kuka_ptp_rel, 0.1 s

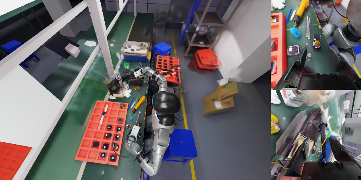R joints 8 -73 -23 32 -6 -3 43, 246 -512 159, 65 -35 -67, 47 -51 72, 50. L joints -17 55 -29 -25 -11 16 -72, 158 51 61, -22 -73 -65, -96 28 0, 56. Camera 141 293 974, 8 -58 -81, -99 -14 0

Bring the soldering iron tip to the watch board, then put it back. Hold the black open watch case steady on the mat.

R: PTP_REL {A1 5.54, A2 0.82, A3 -5.96, A4 -5.00, A5 0.58, A6 2.04, A7 1.50}
R: GRIP(73.2)
L: GRIP(57.1)
